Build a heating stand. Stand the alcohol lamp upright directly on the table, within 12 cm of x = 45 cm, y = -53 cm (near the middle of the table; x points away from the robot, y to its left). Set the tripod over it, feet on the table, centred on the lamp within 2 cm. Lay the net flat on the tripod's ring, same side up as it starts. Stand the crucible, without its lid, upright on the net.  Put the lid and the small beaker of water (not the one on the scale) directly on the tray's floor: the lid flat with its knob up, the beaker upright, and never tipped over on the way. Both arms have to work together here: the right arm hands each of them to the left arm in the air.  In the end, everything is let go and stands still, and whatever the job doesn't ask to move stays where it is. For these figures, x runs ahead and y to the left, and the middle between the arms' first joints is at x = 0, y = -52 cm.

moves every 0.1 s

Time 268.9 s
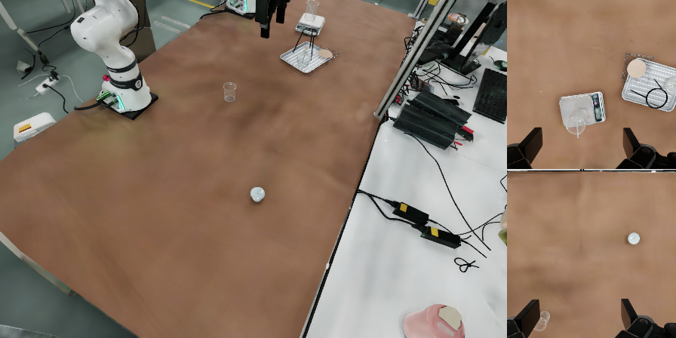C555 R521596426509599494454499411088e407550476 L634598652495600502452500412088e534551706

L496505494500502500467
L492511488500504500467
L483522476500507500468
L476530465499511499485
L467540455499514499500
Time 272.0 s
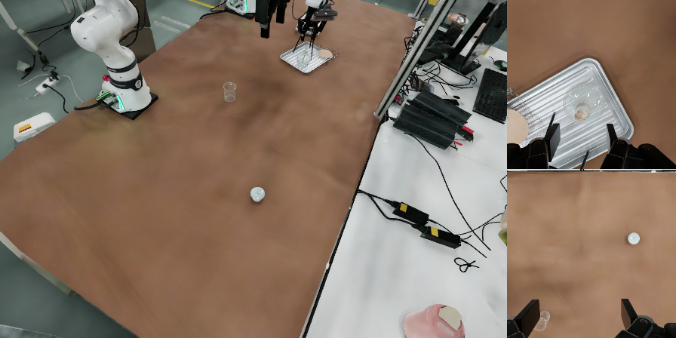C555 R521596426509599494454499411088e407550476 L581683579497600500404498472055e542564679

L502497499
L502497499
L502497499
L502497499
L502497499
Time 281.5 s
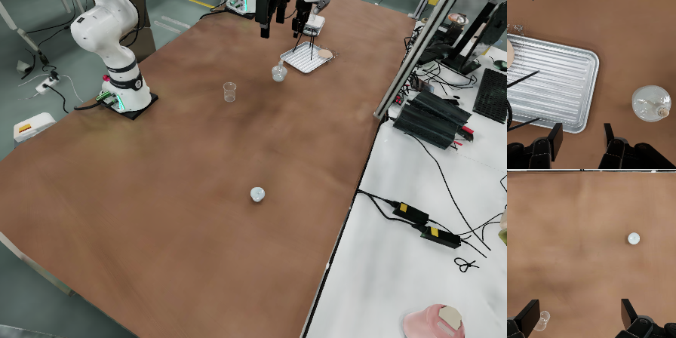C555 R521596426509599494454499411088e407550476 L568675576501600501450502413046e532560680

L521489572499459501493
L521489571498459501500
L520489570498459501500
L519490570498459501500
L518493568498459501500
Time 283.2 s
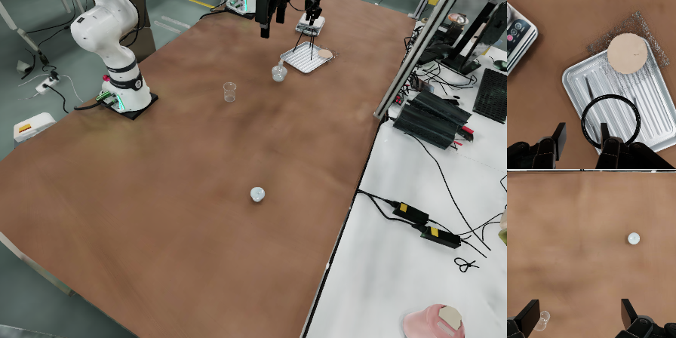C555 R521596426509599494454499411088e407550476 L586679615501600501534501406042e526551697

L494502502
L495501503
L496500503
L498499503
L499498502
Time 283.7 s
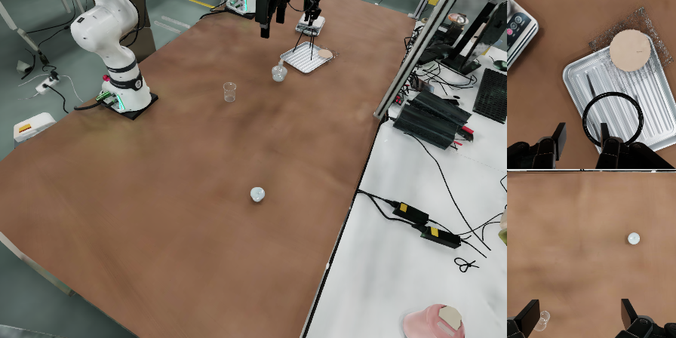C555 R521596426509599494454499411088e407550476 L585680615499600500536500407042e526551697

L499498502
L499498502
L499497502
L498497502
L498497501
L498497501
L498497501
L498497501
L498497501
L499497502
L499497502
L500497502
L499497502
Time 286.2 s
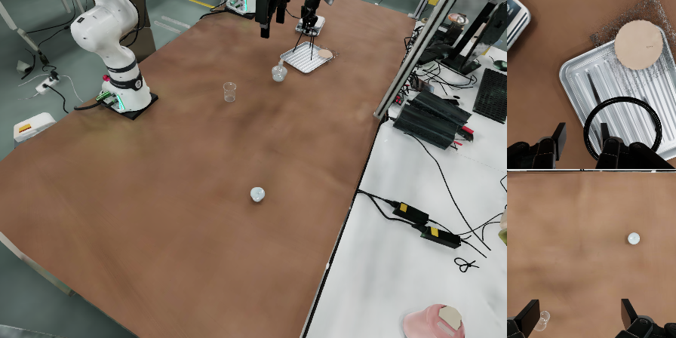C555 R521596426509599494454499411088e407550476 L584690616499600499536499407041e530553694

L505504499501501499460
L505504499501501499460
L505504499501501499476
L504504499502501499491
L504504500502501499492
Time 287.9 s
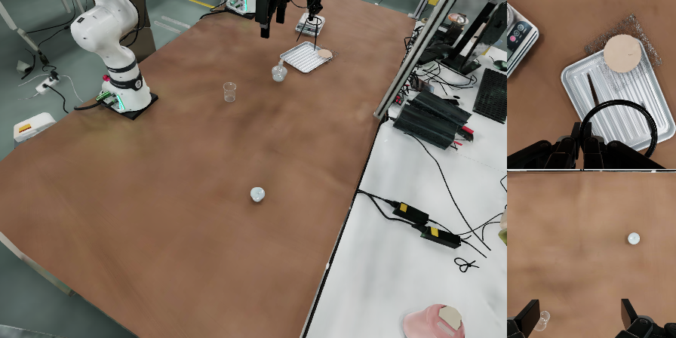C555 R521596426509599494454499411088e407550476 L586674613500600501534501406008e525550698

L458425458
L445453440499502502492
L439476429499503503492
L438491424500503503492
L442498421501503504492
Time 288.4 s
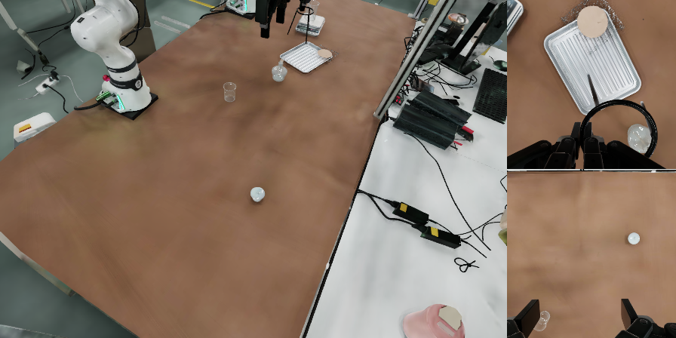C555 R521596426509599494454499411088e407550476 L569654594502600499529498404008e519549698

L447500420501503503492
L450499420502503502492
L454502424502502502492
L456506429502502501492
L471524450
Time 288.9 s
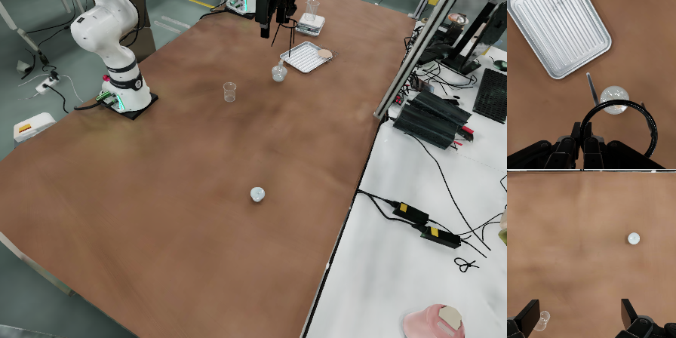C555 R521596426509599494454499411088e407550476 L547657564500600499523499403008e526558679

L484540470
L495549487
L501550493
L502537496
L500525498
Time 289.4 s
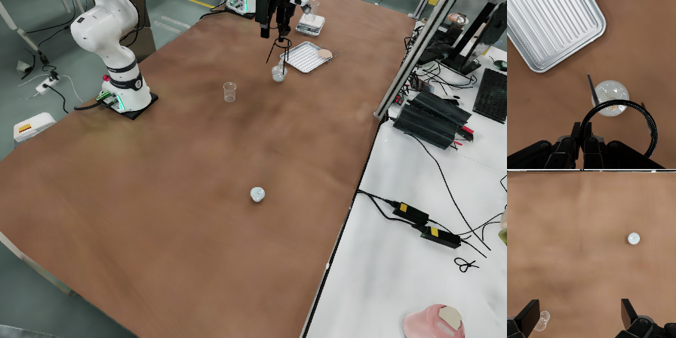C555 R521596426509599494454499411088e407550476 L545676558498600501523502403008e530566669

L499510500
hold
L499494501
L499493501
L499493501
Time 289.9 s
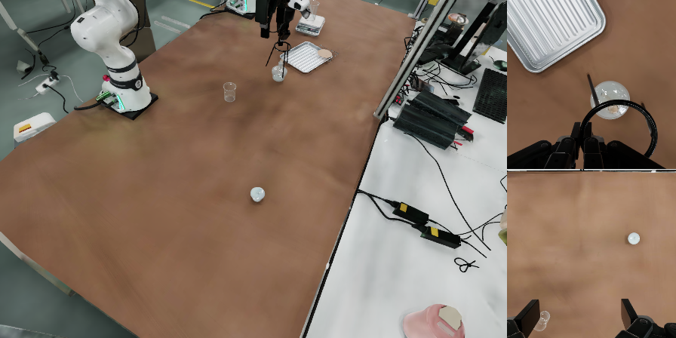C555 R521596426509599494454499411088e407550476 L545679558498600501523501403008e531567668

L499493502
L499493503
L500495503
L500497504
L500500503
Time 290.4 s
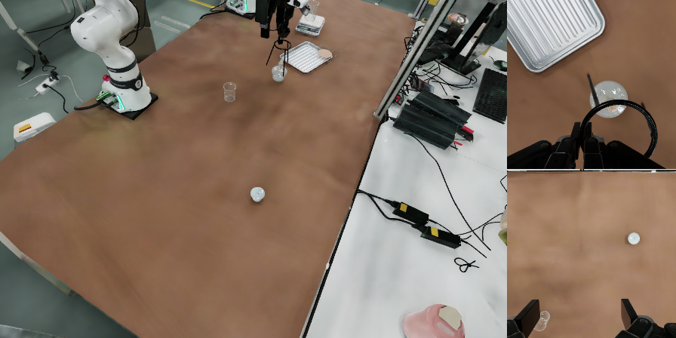C555 R521596426509599494454499411088e407550476 L544676558500600500524500403008e530566669

L500502502
L500502501
L500502501
L500502501
L500502501
L500502500
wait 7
L500508500
L500515499
L500522499
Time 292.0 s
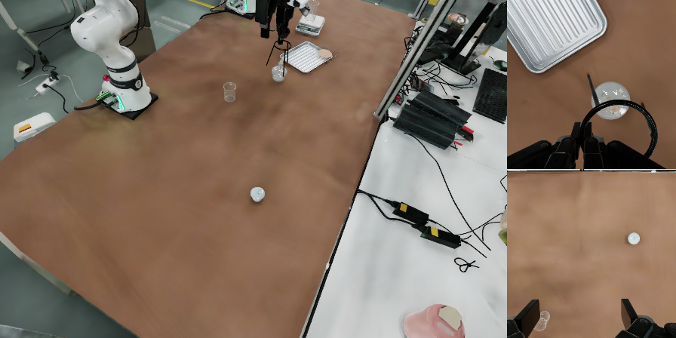C555 R521596426509599494454499411088e407550476 L545678559500600500524500403008e530566669

L500526497
L500522496
L500520495
L500518495
L500513495
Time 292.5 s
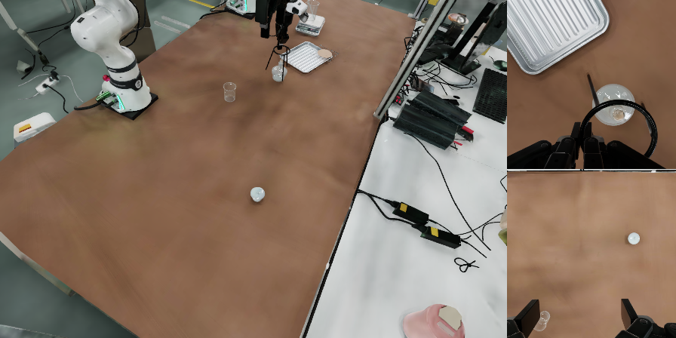C555 R521596426509599494454499411088e407550476 L545685559500600500524500403008e531568667

L500512495
L500512495
L500513495
L500511496
L500512496
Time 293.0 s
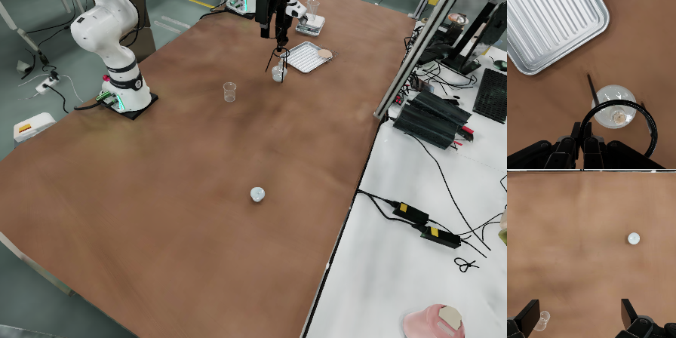C555 R521596426509599494454499411088e407550476 L545687559500600500524500403008e531569666

L500513496
L500511496
L499509496
L499507496
L500506496
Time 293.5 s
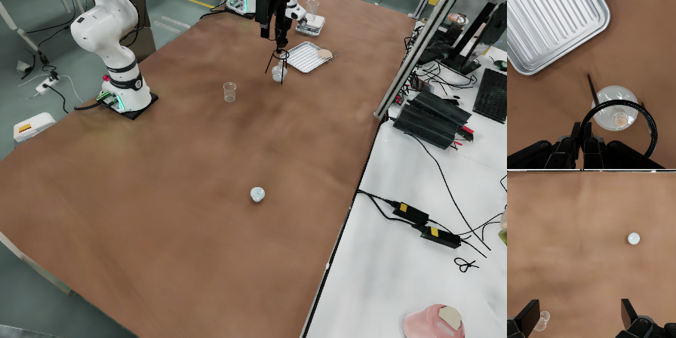C555 R521596426509599494454499411088e407550476 L544689559500600500524500403008e531569665

L500504496
L501503496
L501501496
L501501496
L501501496
L501501496
L501501496
L501501496
L501501496
L501500496
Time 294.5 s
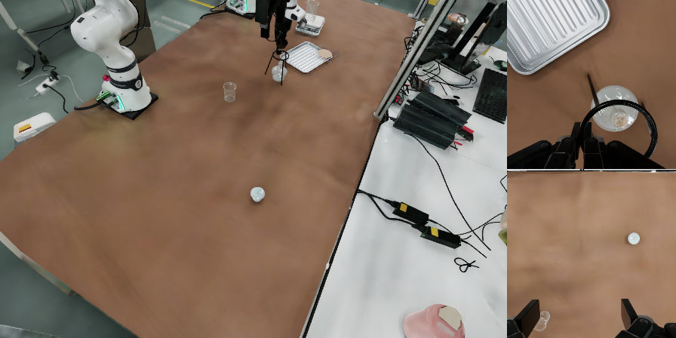C555 R521596426509599494454499411088e407550476 L544690559500600500524500403008e531570665

L501500497
hold
hold
hold
hold
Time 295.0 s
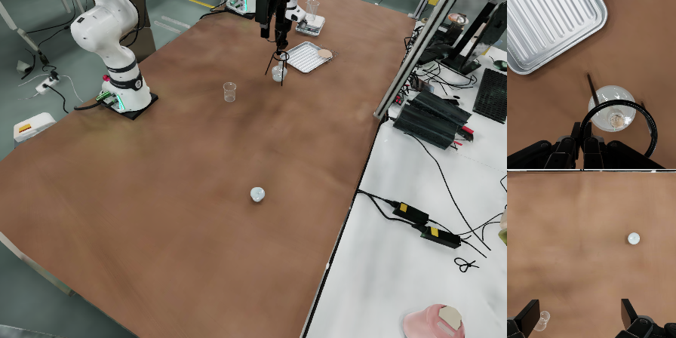C555 R521596426509599494454499411088e407550476 L545691558500600500524500403008e532571664

L500499501500500500514
L500500502500500500514
L500500502500500500514
hold
hold
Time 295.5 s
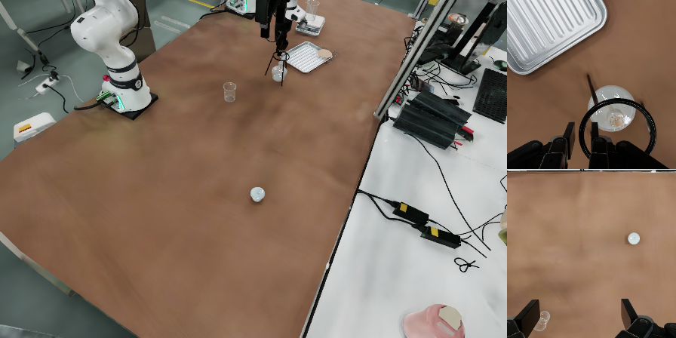C555 R521596426509599494454499411088e407550476 L545690557500600500524500403022e532570665

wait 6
L499490502
L499480502
L501461503500499501500
L502444505500498502500
L515444518498487507500
L527450530495477512500
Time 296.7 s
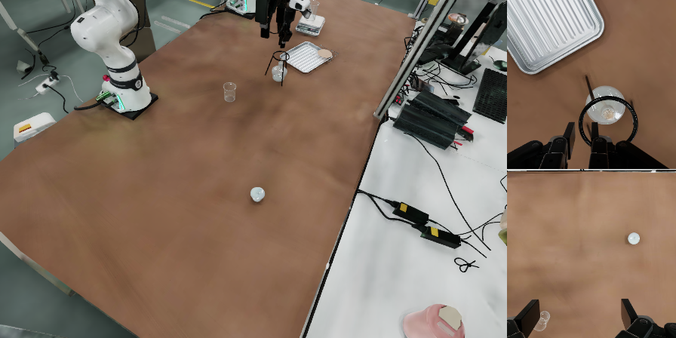C555 R521596426509599494454499411088e407550476 L548678557499600497530498405022e531566669

L545472545492464517500
L557493558490456519500
L563507563489451521500
L562513564490450522500
L559512562492450525500
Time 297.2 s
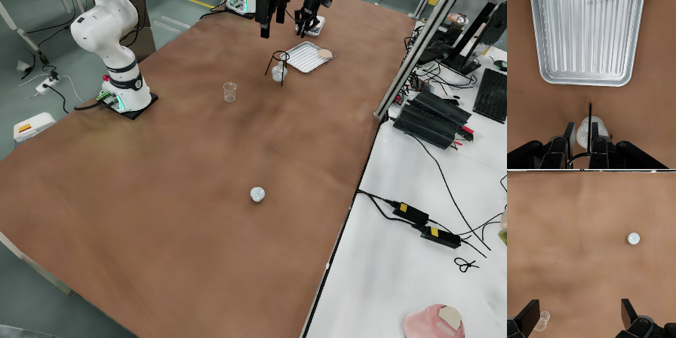C555 R521596426509599494454499411088e407550476 L572676576480596479578503437022e536559684

L557509558494452527500
L557506554495453529500
L558505551495454531500
L557505549497456535500
L559506546498457537500
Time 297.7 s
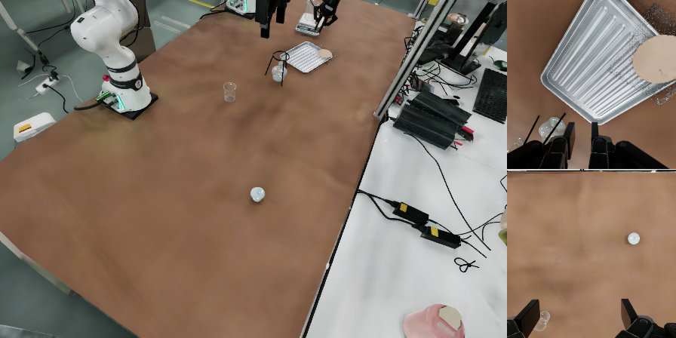C555 R521596426509599494454499411088e407550476 L595680598467585460594530488022e543558692

L561508542500460540506
L565509538500461543506
L566513533500464544506
L568518530500465544500
L556529519499472536500
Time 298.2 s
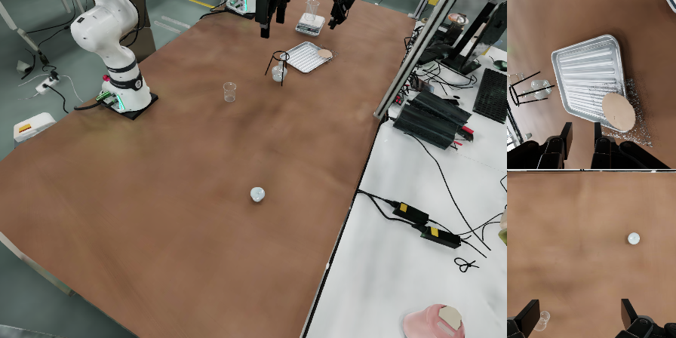C555 R521596426509599494454499411088e407550476 L620686622452566441556574537028e562570698

L544537508498478529500
L527544494497486520500
L514546484496491513500
L506544479496495508500
L503541479496497505500
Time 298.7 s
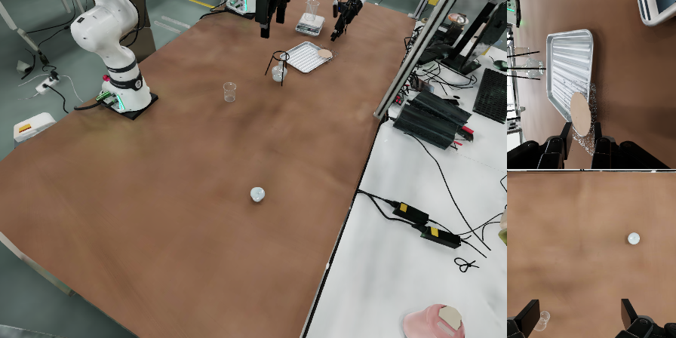C555 R521596426509599494454499411088e407550476 L626705625449556435533583545028e576586698

L504531480496497502500
L505522481496497500500
L507510484495498499500
L507501486495498499500
L508497488495498499500
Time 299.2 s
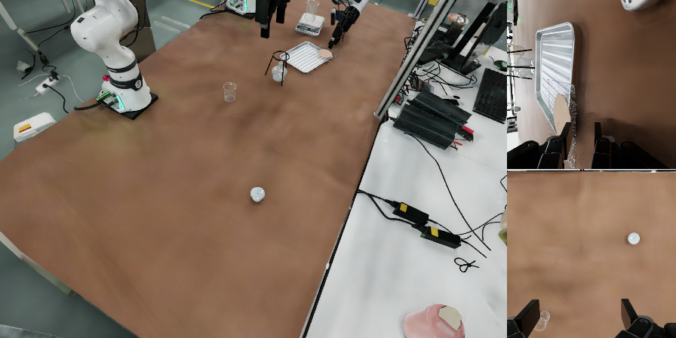C555 R521596426509599494454499411088e407550476 L625713623448555435531583546028e579592697

L507496489495498499500
L506496489495498499500
L506496489495498499500
L505496489495498499500
L505496489495498499500
L505497489495498499500
L505497489495498499500
L505497489495498499500
L505497489495498499500
L505497489495498499500
L505498491496499499500
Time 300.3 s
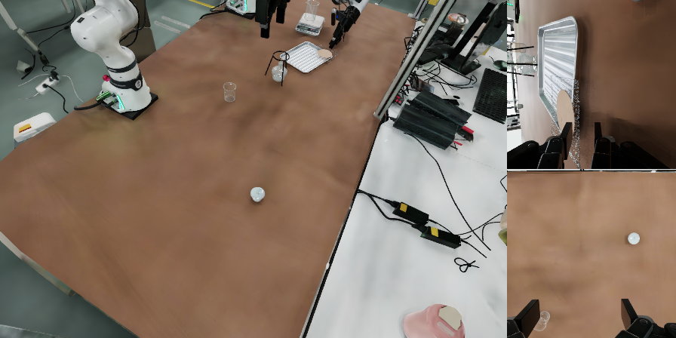C555 R521596426509599494454499411088e407550476 L626712621449554433531584545028e579593696

L504499494497499499500
L503500497
L502500499
hold
hold
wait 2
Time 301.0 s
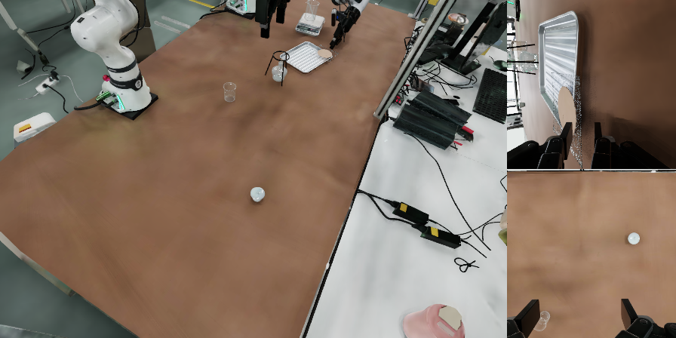C555 R521596426509599494454499411088e407550476 L627712620450553432531585544028e579593696

hold
hold
L498501496
L495503492
L492503488
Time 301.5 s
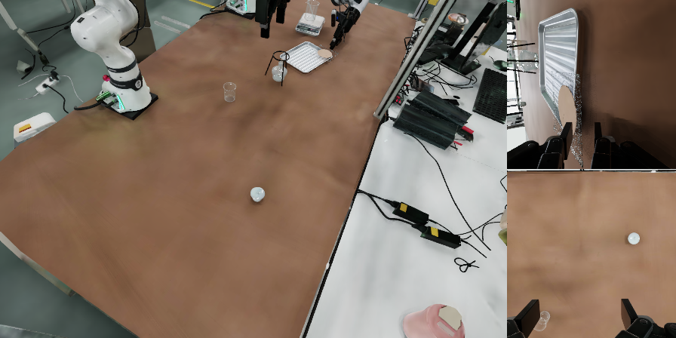C555 R521596426509599494454499411088e407550476 L627712618450553431531585543028e579593696

L490504487
L491503491
L491502493
L491501494
L490501493
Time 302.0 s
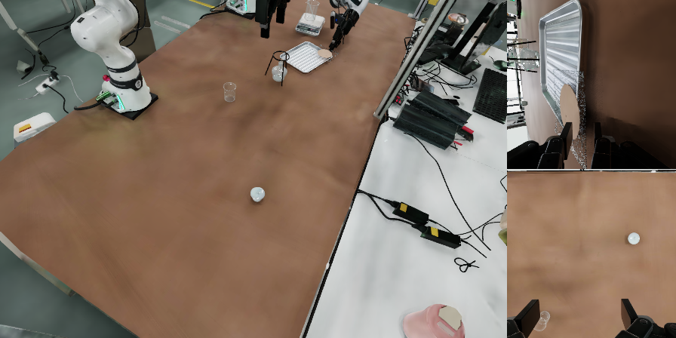C555 R521596426509599494454499411088e407550476 L625713615450552431531585542028e580594695

L490501495
L489501494
L489501494
L490501496
L491501498
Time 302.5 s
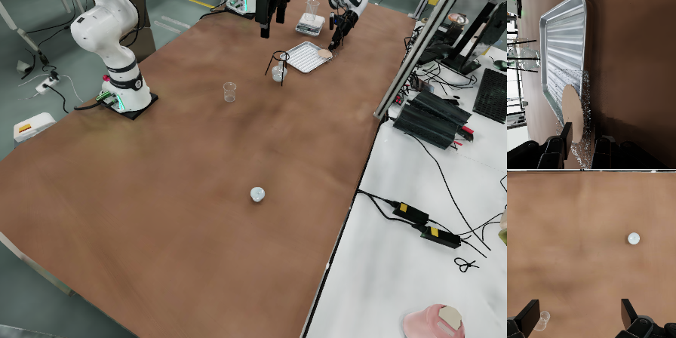C555 R521596426509599494454499411088e407550476 L623713612450552431531586542028e579594694

L492501500
L493501501
L493501501
L493501502
L493501502
L493501502
L493501502
L493501502
L494501502
L495501503
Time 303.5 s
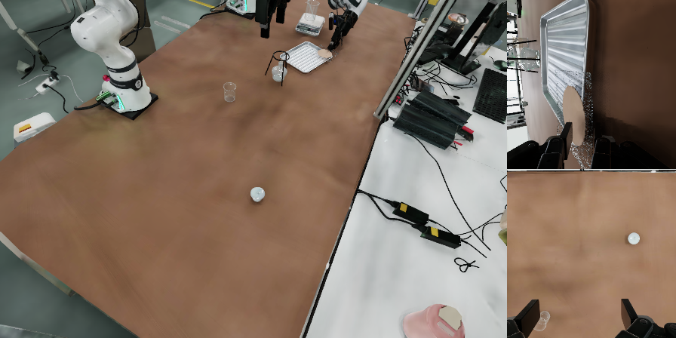C555 R521596426509599494454499411088e407550476 L622713611450552431530585542028e579593694

L496500503
L497500503
L498500504
R500508495500497499472 L497498503501501500481
R500516489500494498472 L497495502501501500481
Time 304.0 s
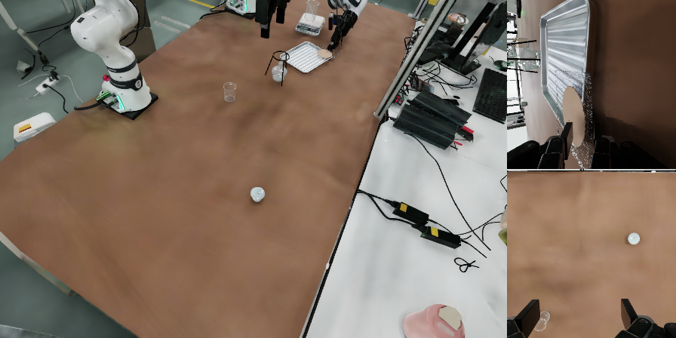C555 R521597426509599494454499411080e406550476 L622713611450552431530585542019e579593694

R501533478500488496472 L496492502501501500482
R500548470501483495487 L497489501
R498564462502478493500 L496482499500501501500
R497573458503475492500 L495477498498501502500
R497577456503473491500 L493471496497500504500
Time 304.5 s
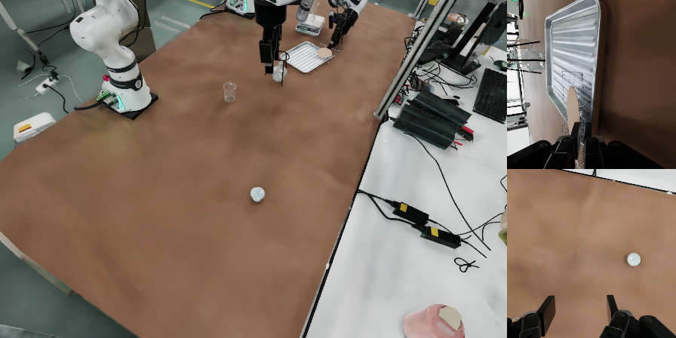C555 R522613414516599496474501404060e406550474 L622711610450552431531586541009e578591694

R498579456503473491500 L492467495495500505500
R500578456502472491500 L490459493493498506491
R502577456502472491500 L490454492492496507491
R504577455502472491500 L487440490487491509492
R505576454501472491500 L486429489484487511500
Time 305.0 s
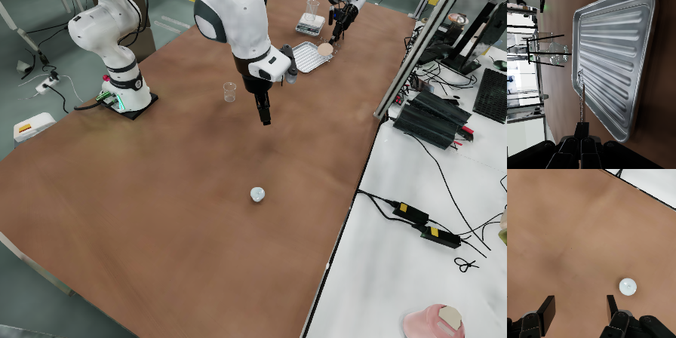C555 R521645395526596508514505401060e413554464 L619697605452541423523591534002e575585695

R506576452501472490500 L475420484481483512500
R507576451501472490500 L464416480479482512500
R510574450501473490500 L445432473482485509498
R513574449502473490500 L429450467486488506498
R516572457502477491500 L421470464491491504498
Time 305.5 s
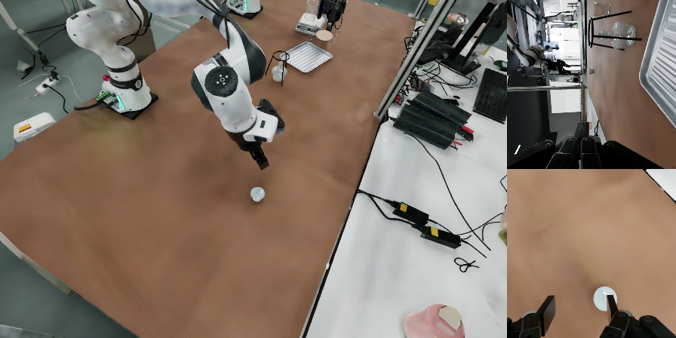C555 R519675377531593519548502412060e424566448 L604675592467515407505599514002e566573699

R516570464502480492500 L419483462494493502498
R516562478502486493500 L421489460495494501498
R515553487502491494500 L424489458495495501498
R514537494502495495500 L426488457495495501498
R512524497501498496500 L428487456495495501498
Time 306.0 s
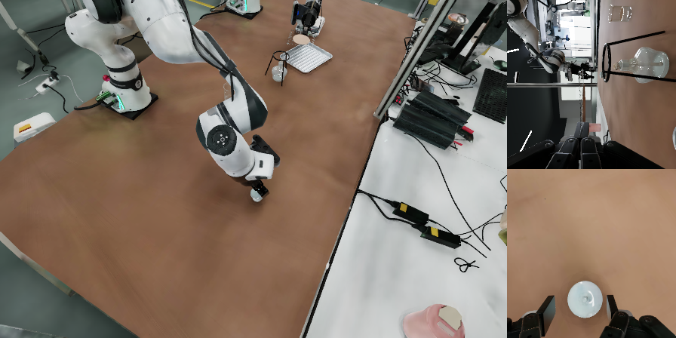C555 R520697370531592525560502420060e430581435 L575675577474509404501600509002e558567694

R511510498501499496500 L431487457494495500498
R509501499500499496500 L435487458494495500498
R508497499500499497500 L453497467494496500498
R507497499500499497500 L471506474495497500498
R506498500501500497500 L492511483495498501498
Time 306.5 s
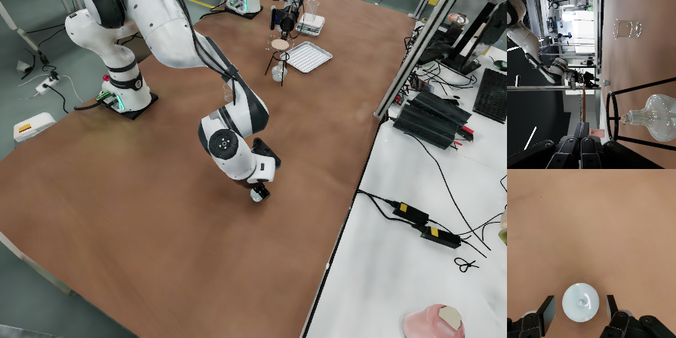C555 R521700369531592525561501421060e431583434 L547677565479506403501600506002e553568686

R505499500501500497500 L505512487495498501498
R505500501 L512505487495498501498
R505500501 L514497486494498501498
R505500501 L513490486494498501498
R505500501 L512487487494499501498
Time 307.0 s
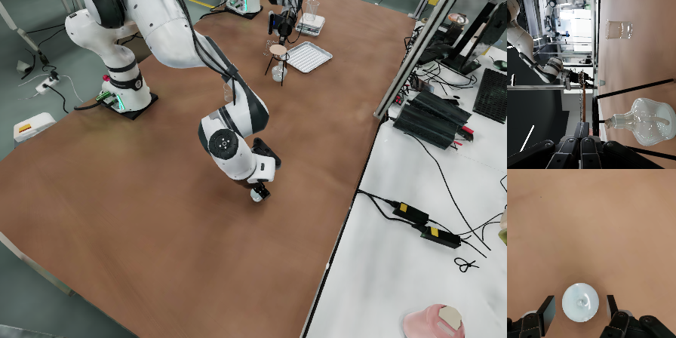C555 R521699369532591525561501421060e431583434 L547683565480507402501600507002e557572684

R505500501 L511486487494499501498
R504500500 L511486488494499501498
R503501499 L511486488494499501498
R502501499 L511486488494499501498
R502501499 L511486488494499501498
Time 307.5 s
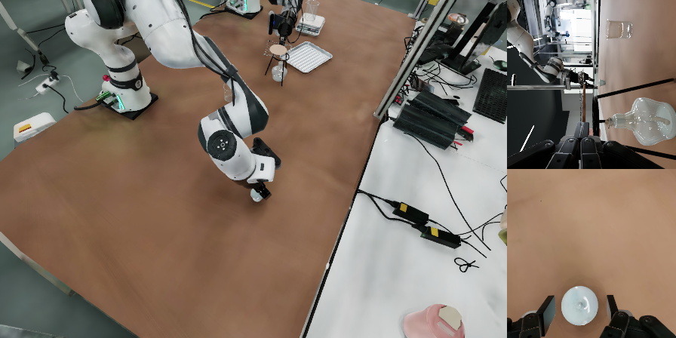C555 R522699369533591526561501421060e431583434 L547682564480507402501600506002e557572683

R502501499 L511486488494499501498
R502501499 L509488490495499501498
R502501499 L506493493497499501498
L503497497
L501498499
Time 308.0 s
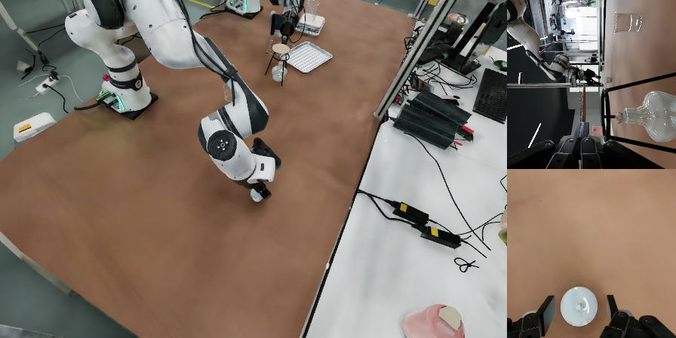C555 R522699369534591526561500421060e431584434 L549680562481503402501600503002e558572683

hold
L501498500
hold
hold
hold
R498506503500500500464 L501505498
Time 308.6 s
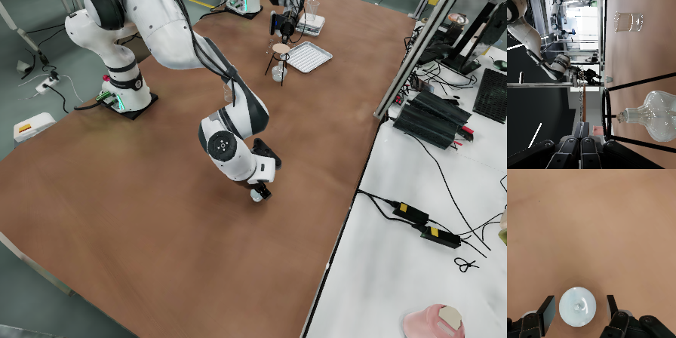C555 R523700369534590526561500421060e431584434 L549679562481502402501600502002e558573683

R498510505500500500464 L501509496
R497511505500500500465 L502510496
R496513505500500501480 L502512496
R496512505500500501495 L501513496
R496511504 L500512497
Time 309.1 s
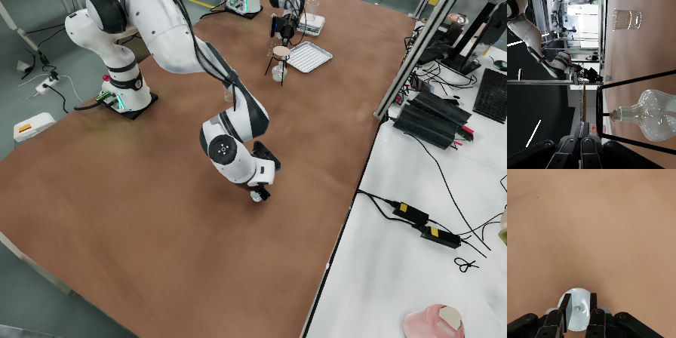C555 R523704370534590526561500421024e432586433 L550683561482502402499600502002e560575682

R496507504 L498509498
R496507503 L497508498
R497507503 L497508499
R497507503 L496507499499502498498
R497505503 L496505499499502498498
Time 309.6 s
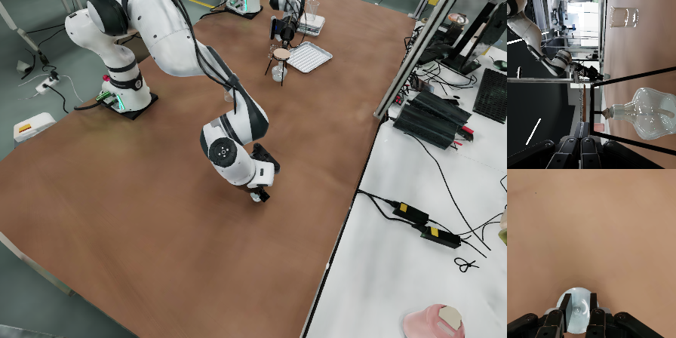C555 R523706370534591526561500421024e432587432 L551685560483502401498600502002e562578681

R497503503 L495504499500503498498
R497501502 L495503499500503498498
R497501502 L495502499500503498498
R497501502 L495502500500503498498
R497501502 L494502500500503498498
R497501502 L494502500500503498498
R497501503 L494502500500503498498
R497501502 L494502500500503498498
R497501502 L494502500500503498498
R497501503 L495501500500503498498
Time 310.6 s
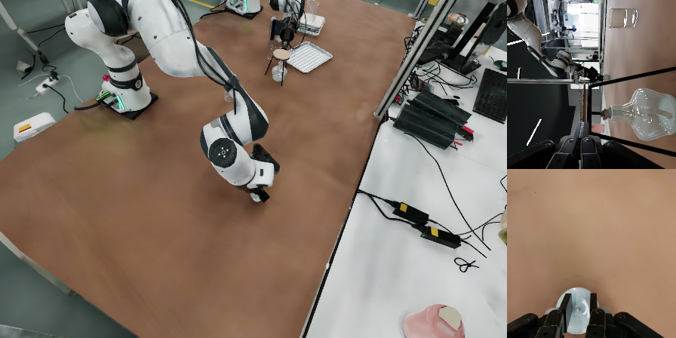C555 R523706370534591526561500421024e432587432 L550686560482502402499600502002e562579681

R497501502 L496501499
R497501502 L498500499
R497501503
R497501503
R497501503
R497501502
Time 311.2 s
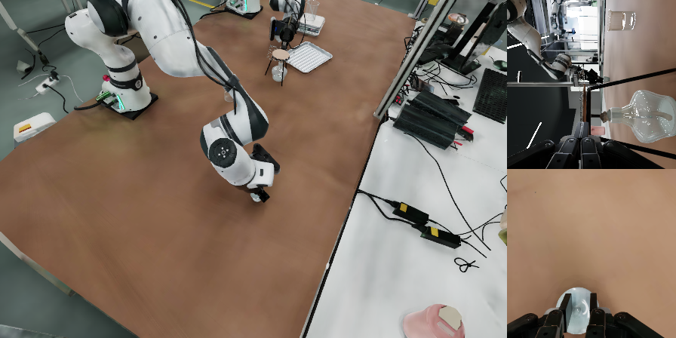C555 R523706370534591526561500421024e432587432 L550686560481502402500600502002e562579681

R497501503
R497501503
R497501502500500500476 L500500500500500500534
R497501502500500500476 L500500500500500500534
R497501502500500500476 L500500500500500500533
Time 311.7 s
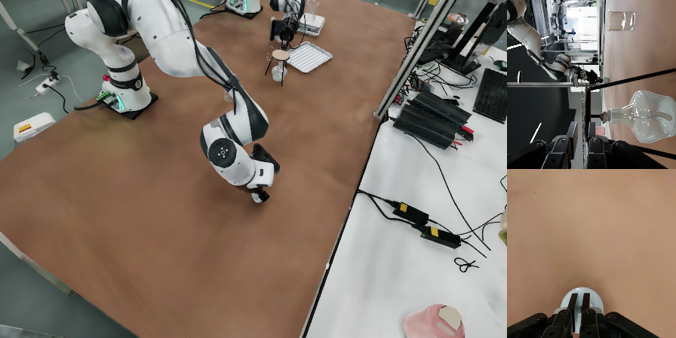C555 R523706370534590526561500421008e432587432 L550686560480502402500600502022e562579680

R496502503500500501491 L500500500500500500520
R496502503500500501493 L500500500500500500507
R496502503500500501493
R496502503500500501493
R496502503
R496502503
R496502503
R496502503
R496502503
R495497504 L502500510
R494491505 L504500519
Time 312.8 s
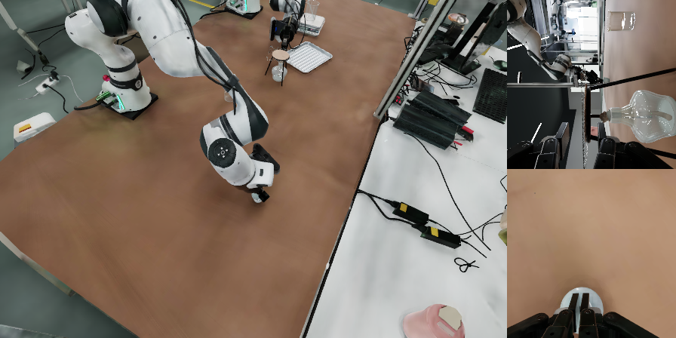C555 R523706370534590526561500421007e432586432 L550686560480502402500600502036e562578681

R494480504 L506499531
R495469504 L507496540500500499500
R496453508 L506480540502503490500
R496441515 L505464535504506480500
R494445541501499502493 L502448526505510470500
